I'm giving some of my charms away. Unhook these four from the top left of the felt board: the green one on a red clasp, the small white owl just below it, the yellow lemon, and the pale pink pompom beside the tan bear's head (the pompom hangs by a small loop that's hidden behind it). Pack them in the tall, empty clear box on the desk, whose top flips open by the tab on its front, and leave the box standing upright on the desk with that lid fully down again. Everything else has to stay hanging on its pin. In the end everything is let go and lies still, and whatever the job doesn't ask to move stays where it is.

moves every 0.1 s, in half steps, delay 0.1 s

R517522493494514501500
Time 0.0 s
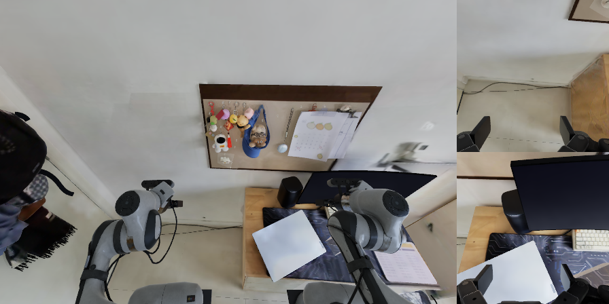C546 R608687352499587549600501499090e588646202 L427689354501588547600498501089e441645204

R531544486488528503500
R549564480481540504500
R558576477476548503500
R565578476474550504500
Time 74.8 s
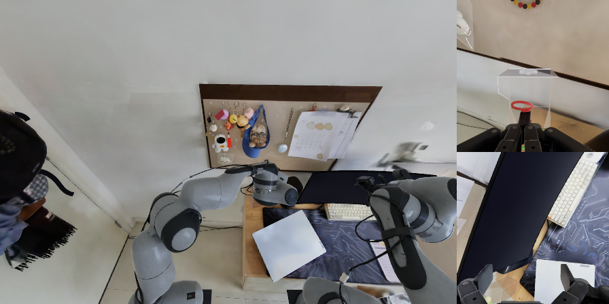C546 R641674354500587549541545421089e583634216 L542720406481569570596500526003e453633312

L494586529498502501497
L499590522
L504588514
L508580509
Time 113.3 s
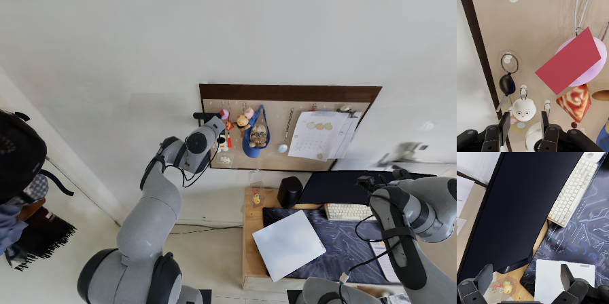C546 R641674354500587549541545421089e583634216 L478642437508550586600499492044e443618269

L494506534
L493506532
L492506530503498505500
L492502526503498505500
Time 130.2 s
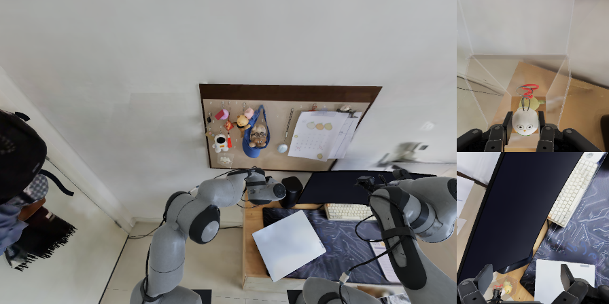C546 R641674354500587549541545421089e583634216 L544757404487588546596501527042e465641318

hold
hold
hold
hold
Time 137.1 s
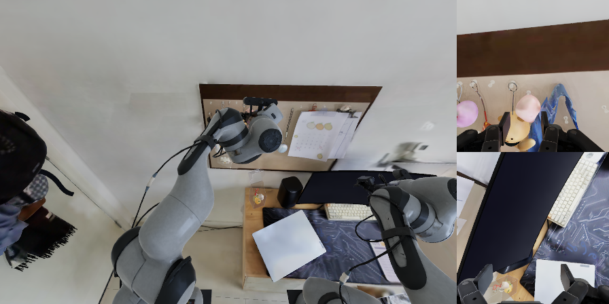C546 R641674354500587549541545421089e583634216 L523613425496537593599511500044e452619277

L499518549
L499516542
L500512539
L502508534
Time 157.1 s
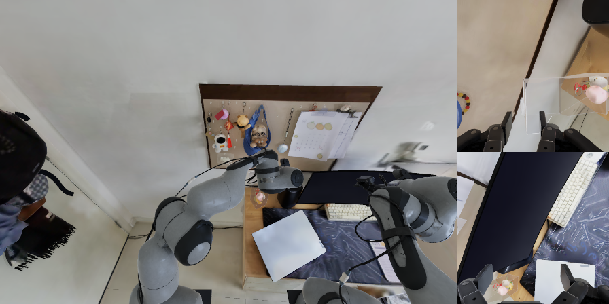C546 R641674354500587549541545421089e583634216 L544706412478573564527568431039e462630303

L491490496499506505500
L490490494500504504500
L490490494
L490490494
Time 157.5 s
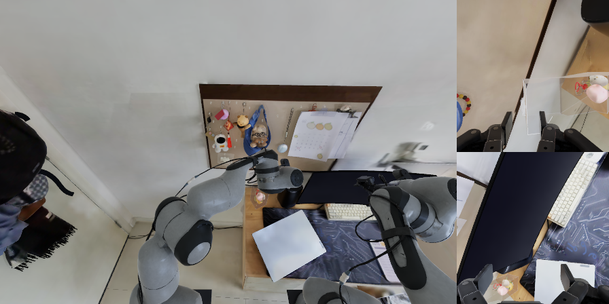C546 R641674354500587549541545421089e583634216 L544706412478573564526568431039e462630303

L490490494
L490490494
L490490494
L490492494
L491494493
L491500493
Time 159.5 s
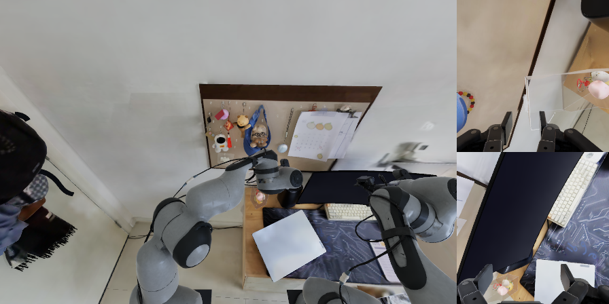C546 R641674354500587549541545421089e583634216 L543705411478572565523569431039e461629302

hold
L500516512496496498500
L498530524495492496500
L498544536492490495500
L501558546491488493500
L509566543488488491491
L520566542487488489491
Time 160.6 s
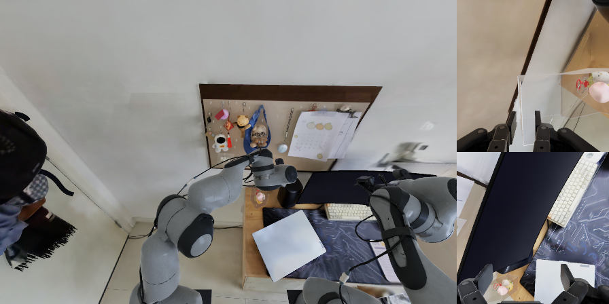C546 R641674354500587549541545421089e583634216 L540714415477577559529564429028e462632307

L544520453490494494500
L540526446492494495500
L535532445497492499504
L527538444504492502500
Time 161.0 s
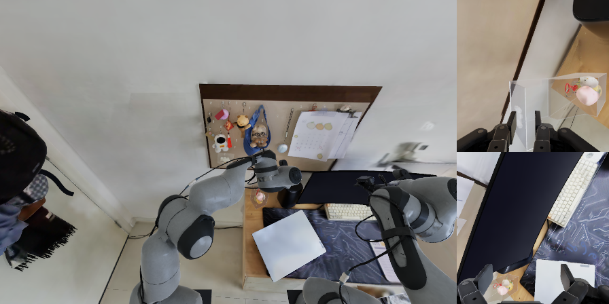C546 R641674354500587549541545421089e583634216 L546714410479578558530562428028e463632307

L517544455518492510518
L511546468532494516514
L506542478544494520526
L508538482547494521514
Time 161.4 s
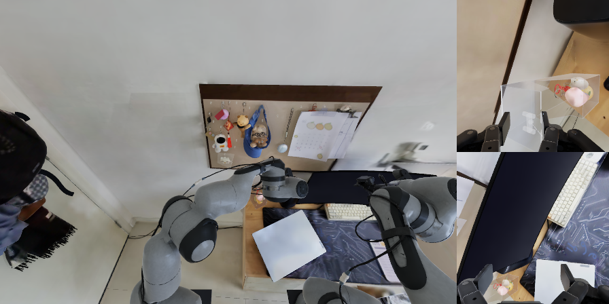C546 R641674354500587549541545421089e583634216 L548719403474570567527572436047e467633305

L508542493550496522538
L511550503549496520526
L511566510540496516528
L512578512529496510515
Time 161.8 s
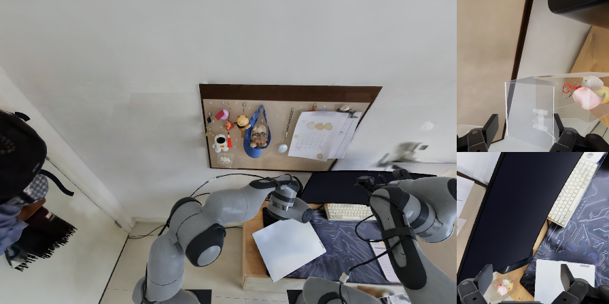C546 R641674354500587549541545421089e583634216 L547724401467549581519587455085e472635305

L513578513520496507500
L512568516514496504500
L512550516510498501500
L514538515509498499500e534532515
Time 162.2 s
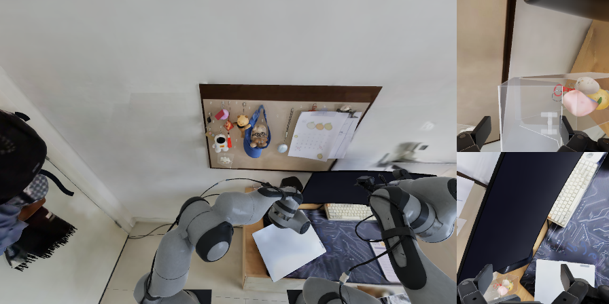C546 R641674354500587549541545421089e583634216 L547735401465543583516590460088e477640308

L517530513509498499500e532530511
L519528512507498500500
L523526512506500499500
L524528509
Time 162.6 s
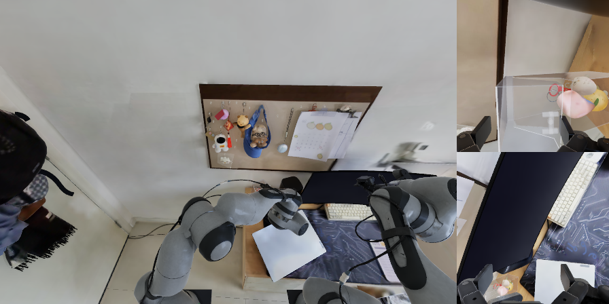C546 R641674354500587549541545421089e583634216 L546737401464542584516591461088e478641309

L526528508
L528530504
L527530503
L526526505506500499500
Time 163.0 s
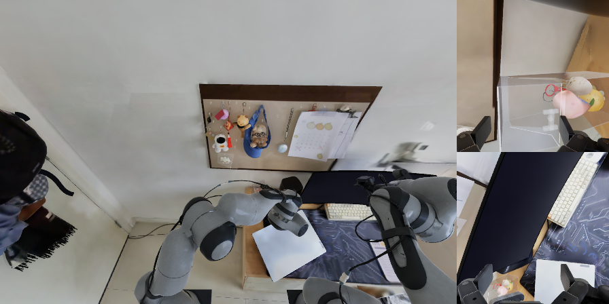C546 R641674354500587549541545421089e583634216 L546739401465542583516591461088e479642309

L525520506506498499500
L522516510506498499500
L522514510506498499500
L521514511506498499500
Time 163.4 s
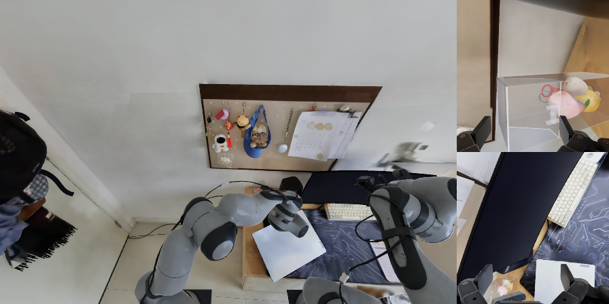C546 R641674354500587549541545421089e583634216 L547740400465542584516591461088e480642309

L522514510506498499500
L522514510506498499500
L522514510506498499500
L522514510506498499500
L522514510506498499500
L519514509
L514512508
L508508505
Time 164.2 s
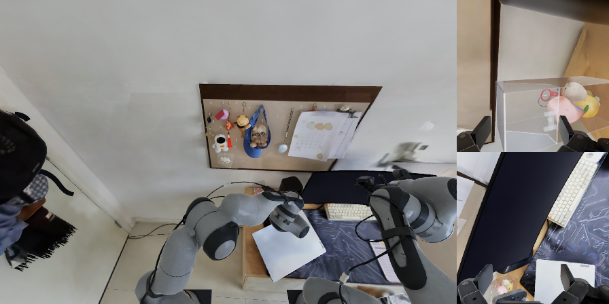C546 R641674354500587549541545421089e583634216 L549742401465540584517591463088e481644310

L500502504
L498496504
L496492500
L496490498
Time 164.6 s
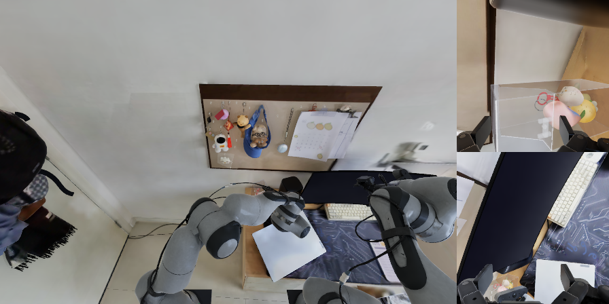C546 R641674354500587549541545421089e583634216 L550743402464540584517592464088e483646311

L496492498
L496492498
L496492498
L495492496
L495492496
L495492496
L495492496
L495492496
L504474479498502501500
L512456461496502500500
L519440438494500497500
L522430420490498494500
L515436419489496493500
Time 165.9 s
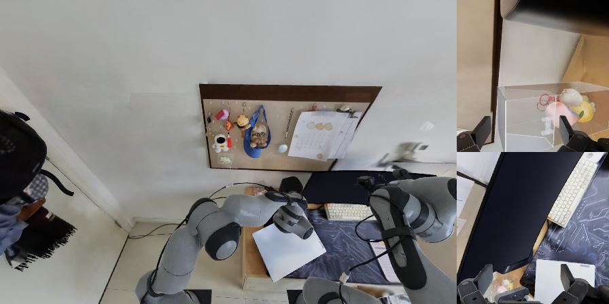C546 R641674354500587549541545421089e583634216 L554738397465542584520591463088e482644309

L507448429489496493500
L496464442491496493500
L488478452491496496500
L484488458492496498500
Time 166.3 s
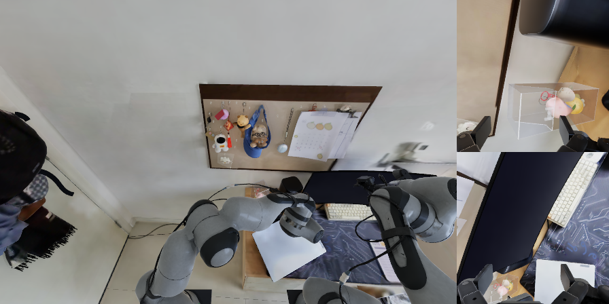C546 R641674354500587549541545421089e583634216 L559731389467546583525589461088e482641305

L485490463494496497500
L486488464495496499500
L486488464494496497500
L486486464495496496500
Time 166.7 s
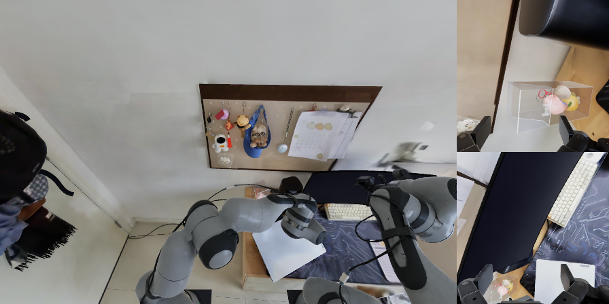C546 R641674354500587549541545421089e583634216 L559730387467547582526588460088e481640304

L487486466495496496500
L483488471
L480490474
L480492477
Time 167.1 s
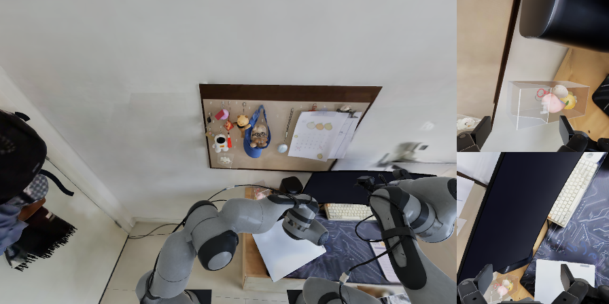C546 R641674354500587549541545421089e583634216 L560729385467548581528587459088e481639303

L479494480
L479494480
L479494480
L479494480
L483494482
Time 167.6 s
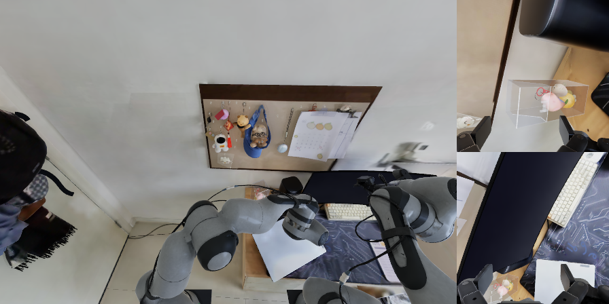C546 R641674354500587549541545421089e583634216 L559729384466549580528587459088e481638302

L486494488
L491496493
L496502498
L500504500
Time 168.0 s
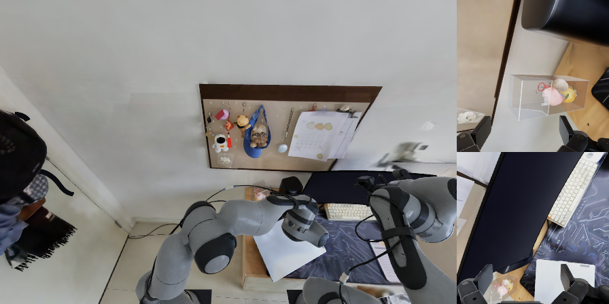C546 R641674354500587549541545421089e583634216 L558728382466549580528587459088e480637301

L500506500
L501506502
L501504502
L501504502
L501504502
L501504502
L501504502
L501504502
L501504502
L501504502
L503504501
L503504501
L504504500
L504504500
L504504500
L504504500
L503504501
L503504501
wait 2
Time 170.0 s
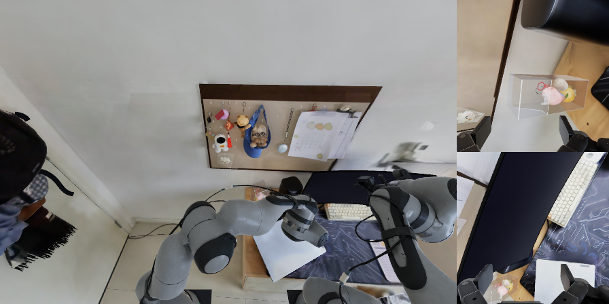C546 R641674354500587549541545421089e583634216 L557728382466549580528587459088e479637301

hold
hold
hold
hold
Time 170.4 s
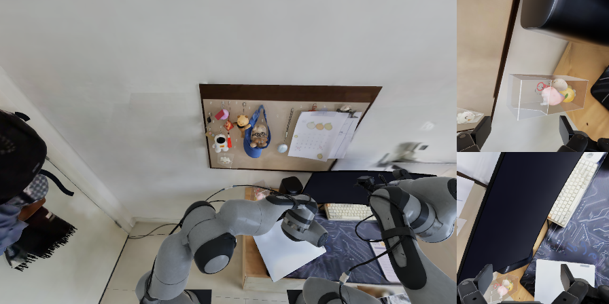C546 R641674354500587549541545421089e583634216 L558728382466549580528586459088e479637301

done
